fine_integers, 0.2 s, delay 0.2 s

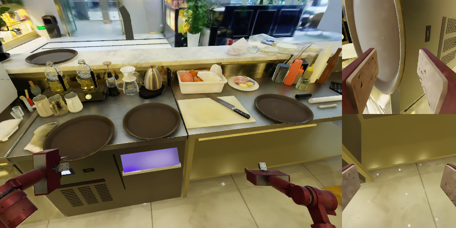R 589 -413 -58, 75 0 -67, -1 -100 -1, 74. L 539 450 63, 77 10 -63, -63 -7 -77, 33. Base. Camera 124 -1 648, 79 0 -61, 1 -100 1
58859,-41289,-5790,-28636,174,-12808,7380,53869,45024,6266,-17741,15749,-7432,3317,0,0,0

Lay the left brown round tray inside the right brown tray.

58868,-41271,-5789,-28635,171,-12808,7380,53962,45465,5895,-17748,15770,-7479,3261,-5,9,2
